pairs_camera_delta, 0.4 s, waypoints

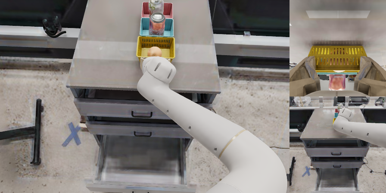R 42 -139 926, 3 -33 94, -100 -4 2, 86. Camera 1627, 0 -51 -86

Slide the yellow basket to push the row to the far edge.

position x=+5 y=-103 z=+64 rotation rx=-0.1 ry=+0.0 rz=+0.2 grip=-1
